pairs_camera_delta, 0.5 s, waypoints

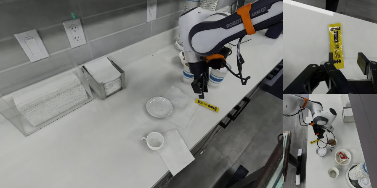R 279 -3 692, 33 83 46, -58 56 -59, 47. Camera 574, 1 -68 -73

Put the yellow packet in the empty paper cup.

position x=-12 y=+7 z=+24 rotation rx=+0.5 ry=+0.5 rz=-5.5 grip=-1
